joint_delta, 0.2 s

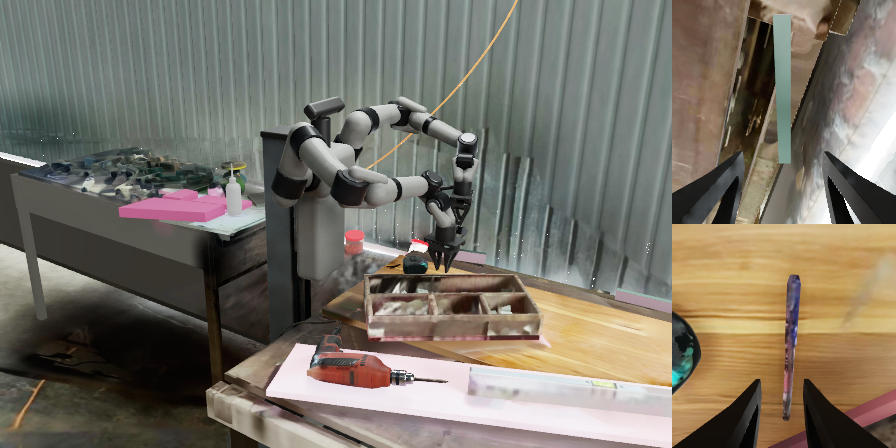R joints -70 25 -72 -109 12 78 -59, 442 -10 75, -2 0 -100, 99 -10 -2, 26. L joints -62 83 -59 -111 -26 -57 -64, 383 292 118, -1 0 -100, -23 97 0, 50. Torso joints 560. Base. Camera 1028 -1626 827, -47 81 -34, 86 50 0

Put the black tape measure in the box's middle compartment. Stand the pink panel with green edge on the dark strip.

R435532489449507453462529 L521495500500462517526501 B500500500
